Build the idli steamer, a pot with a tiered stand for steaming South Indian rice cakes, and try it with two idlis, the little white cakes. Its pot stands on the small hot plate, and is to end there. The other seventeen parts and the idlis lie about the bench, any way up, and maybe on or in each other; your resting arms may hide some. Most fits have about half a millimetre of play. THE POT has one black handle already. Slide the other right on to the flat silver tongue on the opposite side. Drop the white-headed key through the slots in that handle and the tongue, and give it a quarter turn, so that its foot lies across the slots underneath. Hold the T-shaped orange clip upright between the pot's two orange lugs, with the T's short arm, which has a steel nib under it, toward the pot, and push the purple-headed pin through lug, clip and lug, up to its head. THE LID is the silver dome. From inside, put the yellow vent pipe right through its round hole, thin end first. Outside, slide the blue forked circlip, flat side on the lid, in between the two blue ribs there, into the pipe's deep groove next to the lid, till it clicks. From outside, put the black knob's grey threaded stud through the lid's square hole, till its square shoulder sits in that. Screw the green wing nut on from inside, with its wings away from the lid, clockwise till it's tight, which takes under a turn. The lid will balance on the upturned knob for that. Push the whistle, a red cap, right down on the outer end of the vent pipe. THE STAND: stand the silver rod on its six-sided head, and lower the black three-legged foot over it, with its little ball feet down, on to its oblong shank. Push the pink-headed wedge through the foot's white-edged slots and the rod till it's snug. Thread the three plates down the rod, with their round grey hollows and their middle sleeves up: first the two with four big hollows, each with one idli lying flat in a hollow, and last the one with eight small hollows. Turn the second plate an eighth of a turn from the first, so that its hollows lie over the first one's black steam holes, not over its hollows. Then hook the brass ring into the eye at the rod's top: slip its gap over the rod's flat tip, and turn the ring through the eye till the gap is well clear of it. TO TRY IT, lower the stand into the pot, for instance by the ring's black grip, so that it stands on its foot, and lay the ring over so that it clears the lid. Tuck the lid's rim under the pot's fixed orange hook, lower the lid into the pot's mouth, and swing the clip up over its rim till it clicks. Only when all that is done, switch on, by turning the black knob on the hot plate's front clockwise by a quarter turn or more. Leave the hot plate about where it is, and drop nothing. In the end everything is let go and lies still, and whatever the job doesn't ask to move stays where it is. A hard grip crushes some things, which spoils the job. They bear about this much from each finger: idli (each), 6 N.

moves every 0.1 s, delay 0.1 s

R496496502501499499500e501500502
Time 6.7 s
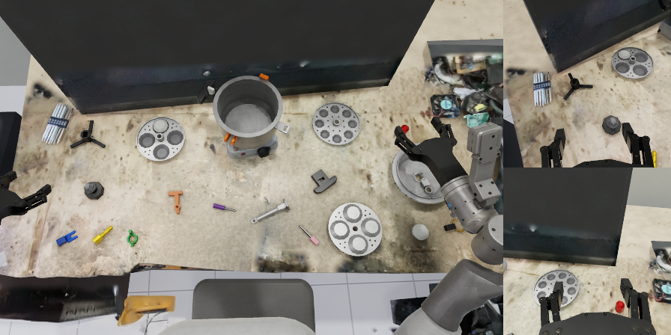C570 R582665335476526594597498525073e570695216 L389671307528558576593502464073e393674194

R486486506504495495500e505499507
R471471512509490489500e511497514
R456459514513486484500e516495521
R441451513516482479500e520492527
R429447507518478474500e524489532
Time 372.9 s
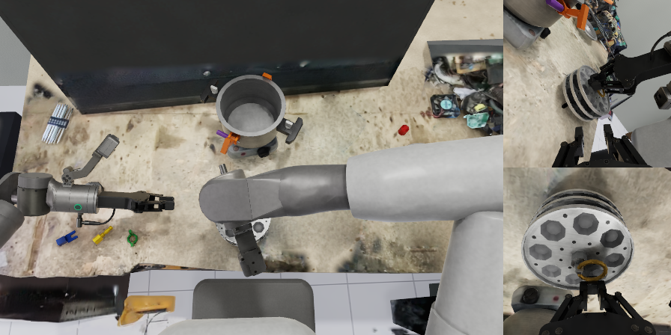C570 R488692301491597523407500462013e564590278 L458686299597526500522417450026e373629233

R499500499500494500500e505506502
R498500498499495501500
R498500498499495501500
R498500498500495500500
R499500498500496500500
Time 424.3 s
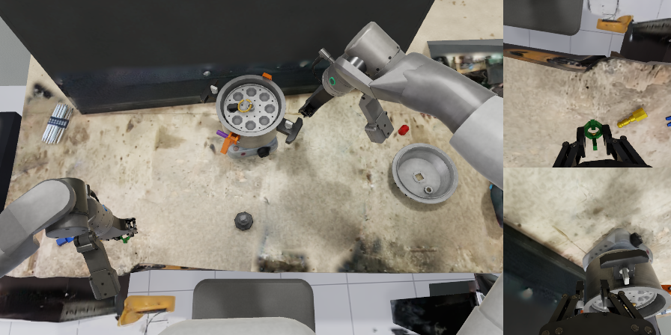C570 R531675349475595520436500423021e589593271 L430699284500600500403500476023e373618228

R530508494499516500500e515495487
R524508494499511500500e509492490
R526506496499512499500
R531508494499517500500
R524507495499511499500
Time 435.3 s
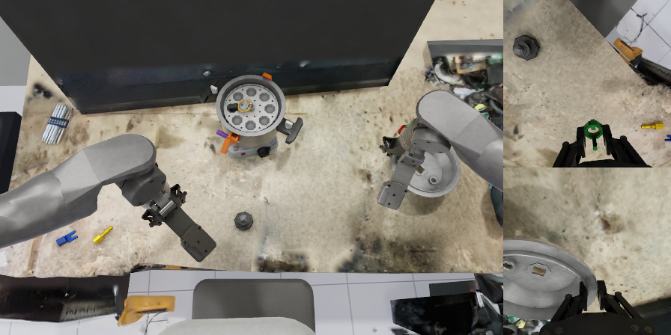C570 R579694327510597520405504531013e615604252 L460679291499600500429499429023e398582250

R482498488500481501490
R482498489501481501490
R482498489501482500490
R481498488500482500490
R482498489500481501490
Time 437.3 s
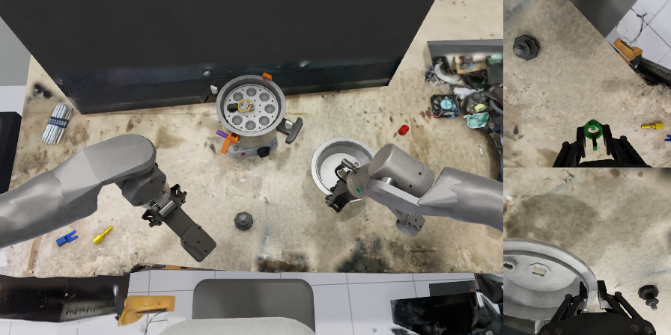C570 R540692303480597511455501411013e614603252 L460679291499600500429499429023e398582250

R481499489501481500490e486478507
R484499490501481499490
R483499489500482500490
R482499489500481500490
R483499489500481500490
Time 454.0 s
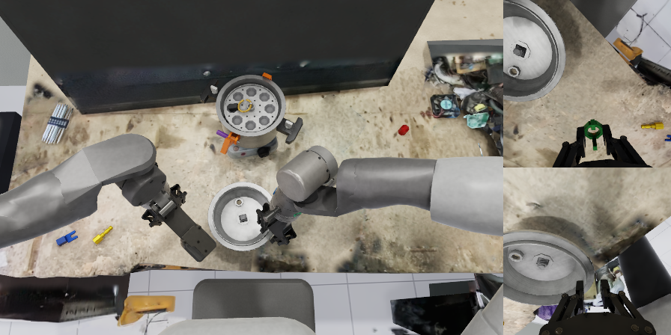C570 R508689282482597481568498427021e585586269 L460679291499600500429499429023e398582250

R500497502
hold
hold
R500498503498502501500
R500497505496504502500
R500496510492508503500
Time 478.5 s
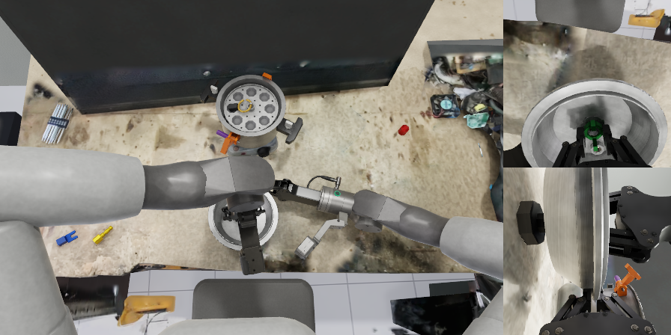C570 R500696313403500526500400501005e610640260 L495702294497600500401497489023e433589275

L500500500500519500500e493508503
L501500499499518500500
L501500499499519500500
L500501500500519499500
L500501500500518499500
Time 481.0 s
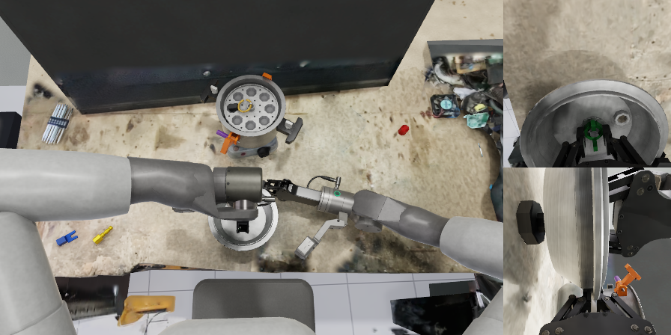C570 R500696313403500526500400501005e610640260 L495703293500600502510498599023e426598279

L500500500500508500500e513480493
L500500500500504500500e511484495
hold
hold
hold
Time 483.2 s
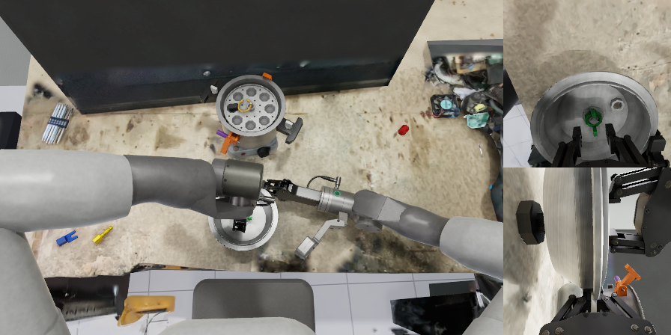C570 R500696313403500526500400501005e610640260 L494696293500600501517498598032e430585273

L500499502
L500499502
L500499502
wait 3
L500499501501497500500
L500498500501494500500
L500497498500489500500
L500496498499484500500e505492496
L501495499499482499500e509487493
L499494504501482500500
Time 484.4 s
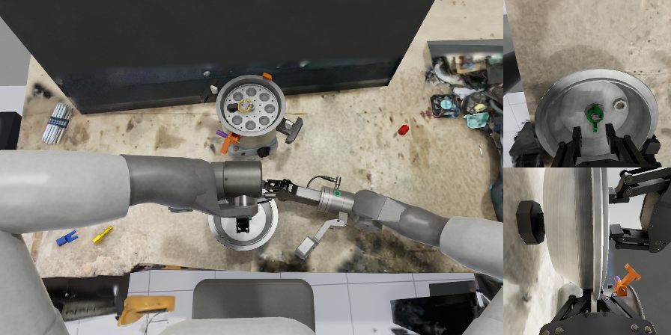C570 R500696313403500526500400501005e610640260 L495694292501600501494499600032e431584272

L498495503501481501500
L499496502501481501500e512486491
L499496502501481500500e514483489
L498495504501481501500
L498496503500481501500
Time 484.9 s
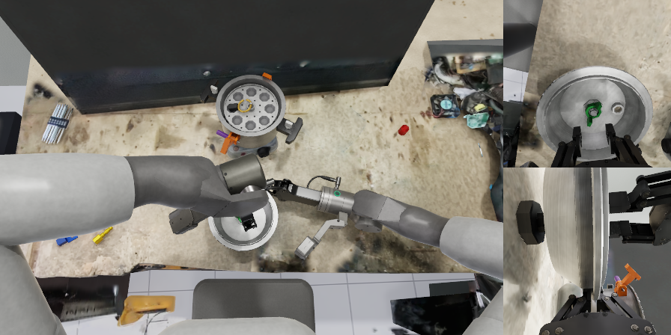C570 R500696313403500526500400501005e610640260 L495692292500600501459499591032e435578267

L499497503501481500500
L498497504502481500500e503495495
L498497502501481501500e499499498
L500498499499481500500
L500498500500481500500
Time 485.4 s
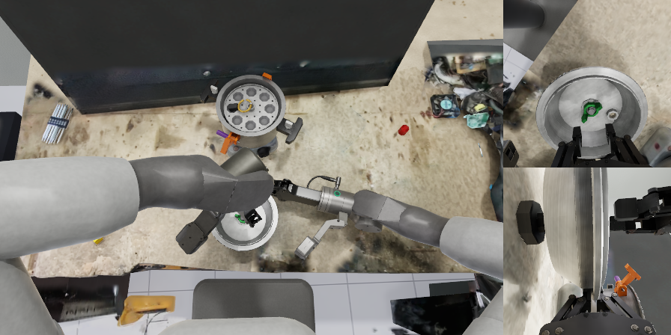C570 R500696313403500526500400501005e610640260 L495690292500600500429499571032e438574264

L499498503501480500500e500498498
L498498503501481501500e494503502
L500500499500481500500
L501500499500481499500
L498500501500481500500e494504504
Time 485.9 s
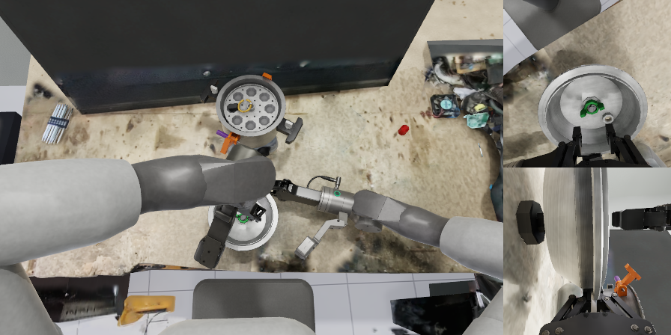C570 R500696313403500526500400501005e610640260 L495689293500600501409500541032e439573263

L498500501500481501500e488508508
L502501498499480499500
L501501499500480499500
L499501500500481500500e490508507
L498501500500481501500e487512510
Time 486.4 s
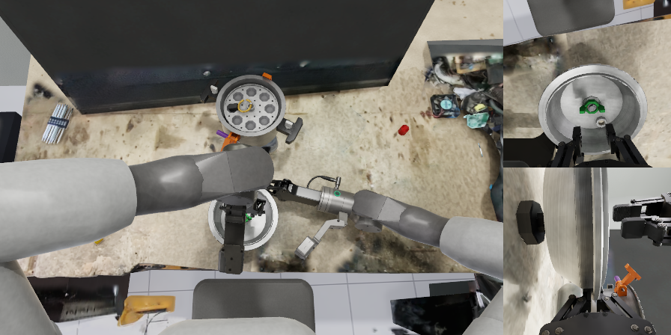C570 R500696313403500526500400501005e610640260 L494689294498600502400498505032e437574264

L502502497499481499500
L501502498500481499500
L500503499500481500500
L499503499500481501500e493510508
L499503500500481501500e491512509
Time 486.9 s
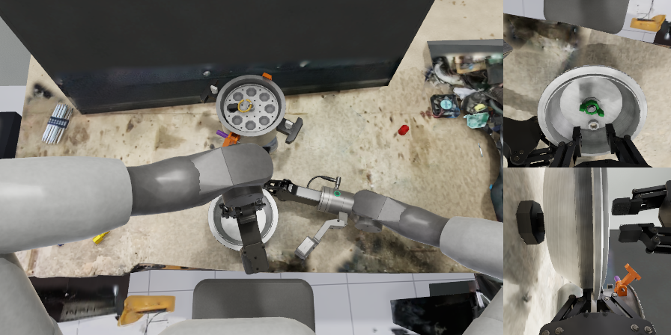C570 R500696313403500526500400501005e610640260 L494689294498600502405499470032e434577266

L502503498499480499500
L501503499499480499500
L501503500500481499500
L501504501500481499500
L500504500500480500500e497509507
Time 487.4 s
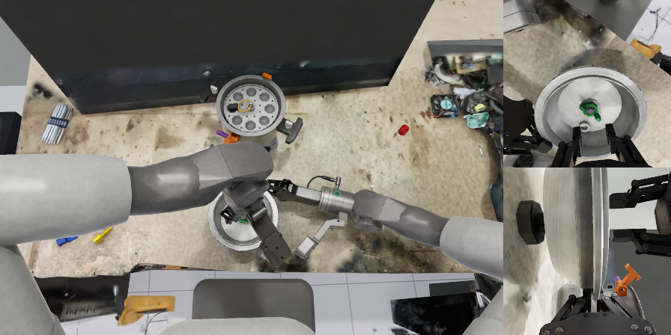C570 R500696313403500526500400501005e610640260 L495691294499600500422499438032e433580269

L500505500500480500500e496510508
L502505500500481499500
L501505501500481499500
L501505500500481500500
L501503500500488500500
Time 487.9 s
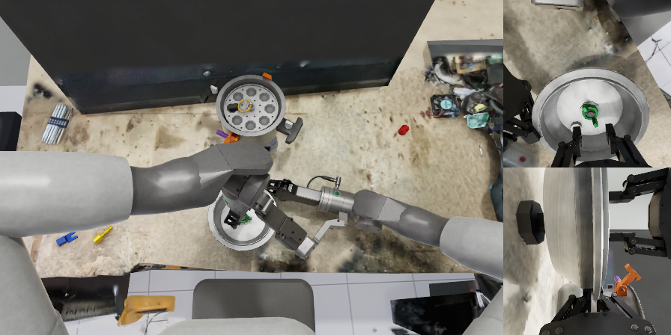C570 R500696313403500526500400501005e610640260 L494693294499600500449499414032e431583272

L501503501500490500500
L501504501500486500500
L501504501500488500500
L501504500500488499500
L500504500500486499500
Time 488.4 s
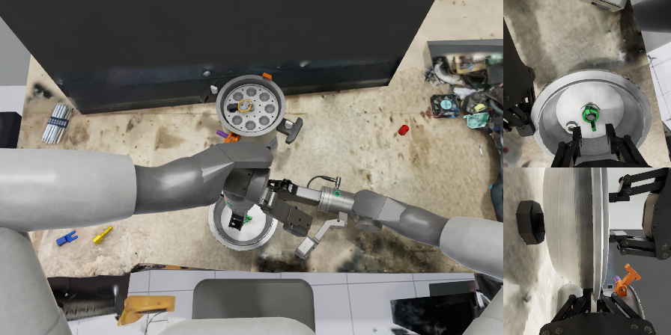C570 R500696313403500526500400501005e610640260 L495694294500600500469500405032e431586274

L500504500500489500500
L500504500500493500500
L500503501500493500500e506495498
L500502500500496500500e506493497
L499500503
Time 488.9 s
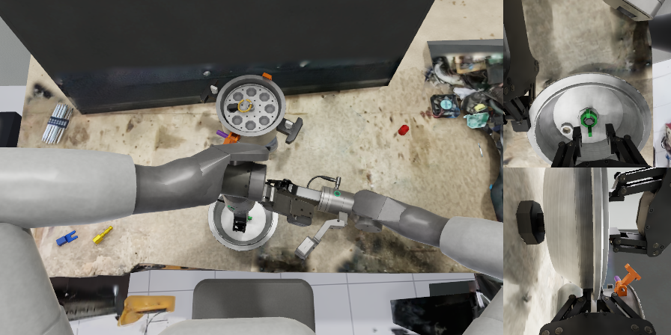C570 R500696313403500526500400501005e610640260 L495696293500600499483499402032e430588275

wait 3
L499502501
L499504501
L500505500
L500506500e507495498
L500506500e508494498
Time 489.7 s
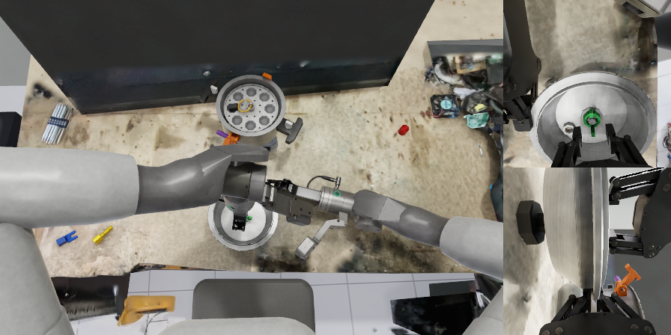C570 R500696313403500526500400501005e610640260 L495698293500600499482499402032e432588275

L498504502
L500504501
L500503500
L500504499
L500504500
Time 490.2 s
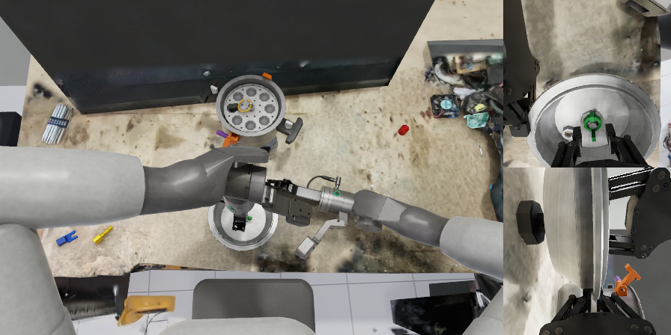C570 R500696313403500526500400501005e610640260 L495699294500600500482500402032e433587275

L500505499
L500505499
L500505499
L500504499
L501503499
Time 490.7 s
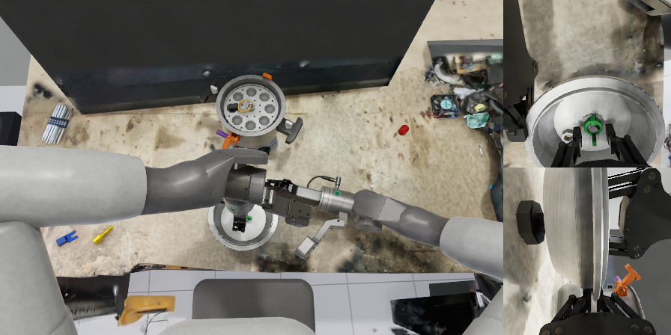C570 R500696313403500526500400501005e610640260 L494701294500600500482500402032e434588275

L501504500
L500503500
hold
hold
hold
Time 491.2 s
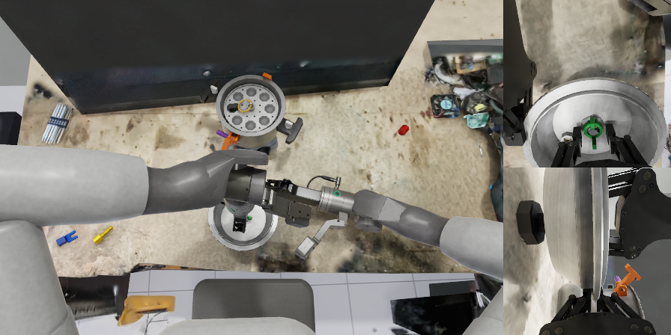C570 R500696313403500526500400501005e610640260 L495702294500600500482500402032e434589276

L500500500500499500495
L500500500500499500495
L500500500500500500492
L500500500500500500492
L500500499500500500492
L500500499500500500492
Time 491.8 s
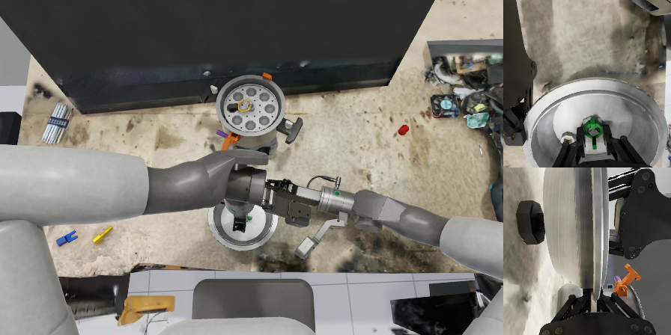C570 R500696313403500526500400501005e610640260 L494702294500600500483500402023e434589276

L500500500500500500495
L500500500500500500495
L500500500500502500506
L500500500500505500500
L500500499500511500500
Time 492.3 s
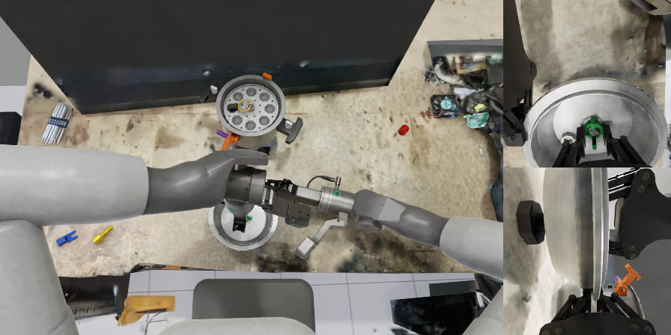C570 R500696313403500526500400501005e610640260 L494702294500600500480500402023e434588275

L500500500500515500500
L500500500500517500500
L500500500500518500500e499500500
L500500500500519500500e497503501
L501500499499518500500
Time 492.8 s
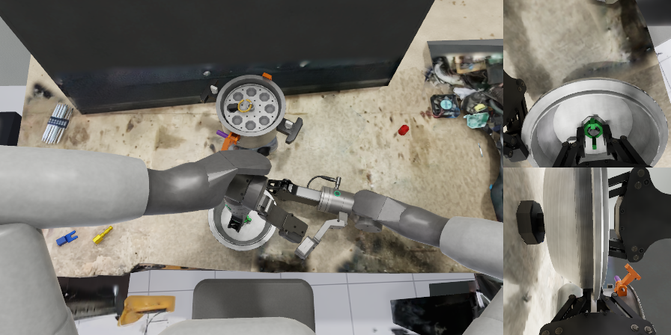C570 R500696313403500526500400501005e610640260 L495702294500600500451500413023e435587275

L500500499500518500500
L500500499500519500500
L500500500500519500500e496504502
L500500500500519501500e495506503
L501500499499518500500
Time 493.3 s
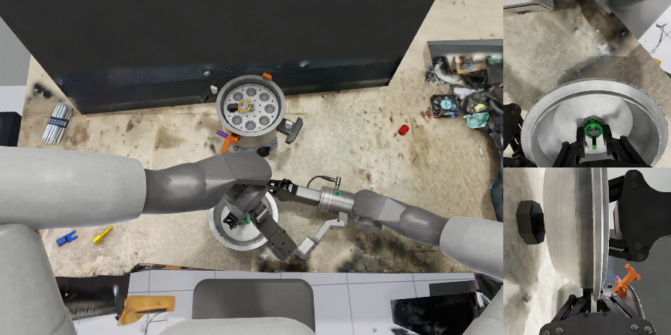C570 R500696313403500526500400501005e610640260 L495702294500600500424500435023e434587274

L500500499499518500500
L500500499500518500500
L500500499500519500500
L500500499500519500500e494506503
L500500499500519500500e493508504
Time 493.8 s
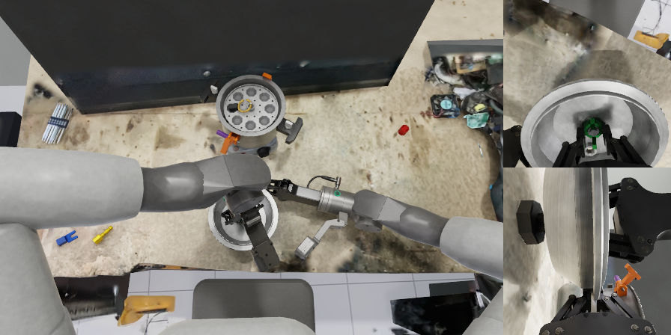C570 R500696313403500526500400501005e610640260 L495702294500600501407500463023e433587275

L500500499499518500500
L500500499499518501500
L500500499500519500500
L500500499500519500500
L500500499500518500500e495506503
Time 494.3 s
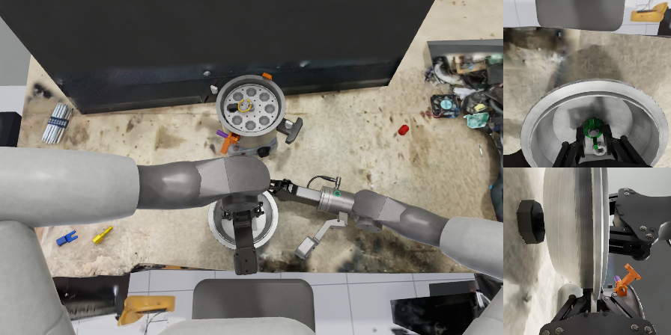C570 R500696313403500526500400501005e610640260 L495702294500600500400500496024e431589275

L500500500500517500500e495507503
L500500500500512500500
L500500500500507500500
L500500500500504500500
hold
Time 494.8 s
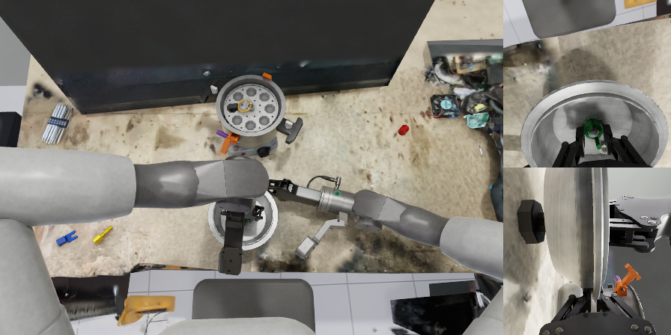C570 R500696313403500526500400501005e610640260 L495702294500600500401500515024e430590276

hold
hold
L501500500500500500514
L501500500500500500509
L500500500500500500505
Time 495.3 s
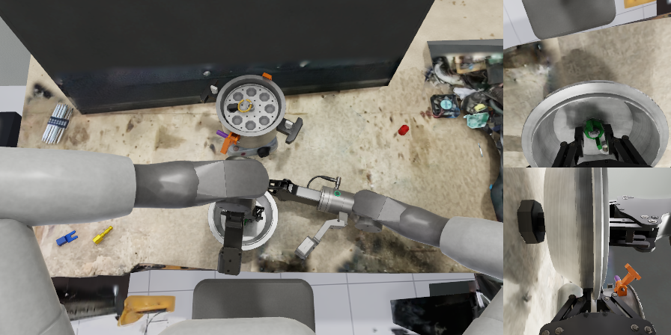C570 R500696313403500526500400501005e610640260 L495702293500600500401500515033e430590276

hold
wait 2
L499496501
L500491501
L500486501
L500485501
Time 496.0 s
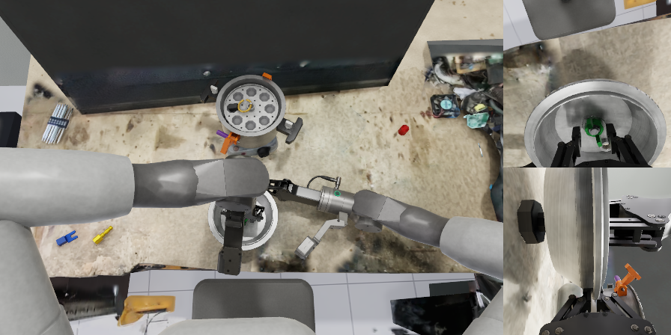C570 R500696313403500526500400501005e610640260 L495699293500600500401500515033e429589275

L499484501
L499486500
L500488500
L500489500
L499493500
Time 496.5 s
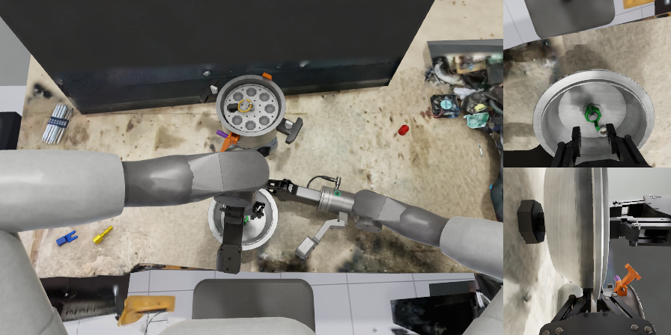C570 R500696313403500526500400501005e610640260 L495693293500600500401500515033e428586273

L499497501
hold
hold
L498498500500498500500
L497497499499495498500
L494496499498490495500
